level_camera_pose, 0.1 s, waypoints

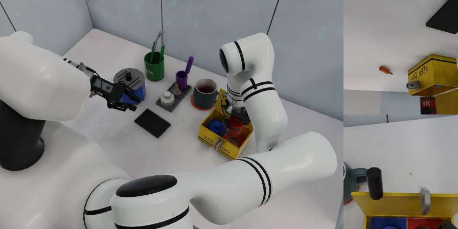R 190 666 474, 19 95 25, 81 -1 -58, 20. L -110 636 503, 88 41 -24, 27 0 96, 27. Camera 835, 0 81 59, 100 0 0
R548666368519595525581499442020 L472659376588541476527500596027

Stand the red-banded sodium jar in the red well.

R549667368519595524581499441000 L472659376588541476527500596026
